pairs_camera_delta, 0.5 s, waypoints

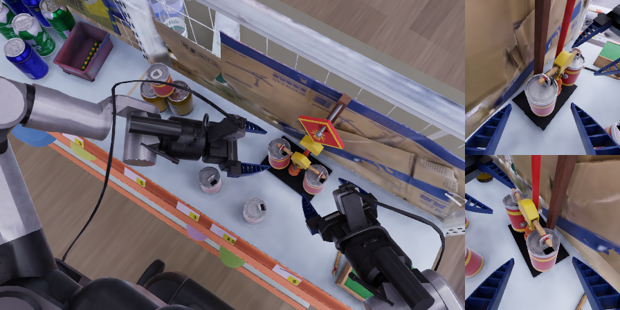R 205 82 753, -25 -54 80, 92 -38 3, 85. L 69 -12 785, 92 12 38, 4 92 -39, 84. Camera 843, 0 -29 -96

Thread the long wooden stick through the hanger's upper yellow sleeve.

R: position x=+0 y=+0 z=+0 rotation rx=+0.1 ry=+0.1 rz=+0.0 grip=+1 | L: position x=+41 y=-42 z=-144 rotation rx=+7.1 ry=+12.8 rz=+29.0 grip=+1
